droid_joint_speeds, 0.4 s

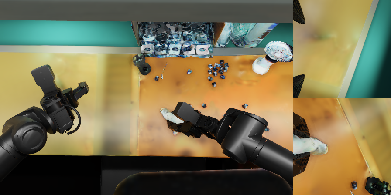R joints -10 -39 60 -102 -20 38 6, 271 -55 17, 24 47 -85, 88 -48 -2, 31. L joints 11 54 -26 -114 87 15 59, 357 329 114, 48 21 -85, 39 -92 0, 95. Camera 165 42 988, 19 0 -98, 1 -100 0

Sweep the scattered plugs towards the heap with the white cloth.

[-0.14, -0.08, -0.18, 0.31, -0.01, -0.19, 0.35, 1.00, 0.00, 0.00, 0.00, 0.00, 0.00, 0.00, 0.00, 0.00]
